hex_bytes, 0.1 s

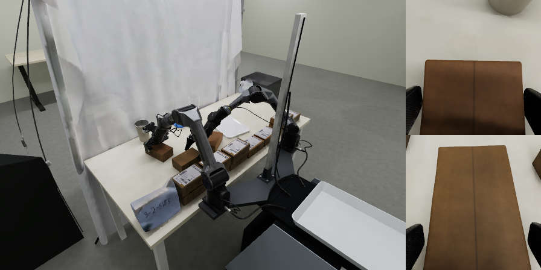R -56 758 942, -53 69 -49, -67 1 74, 98. L -285 765 1020, -41 86 30, 59 0 81, 98. Camera 815, 0 56 83, 100 0 0

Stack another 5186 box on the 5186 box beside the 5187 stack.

80C8047EE8008008000027FC8007F78028008084FB
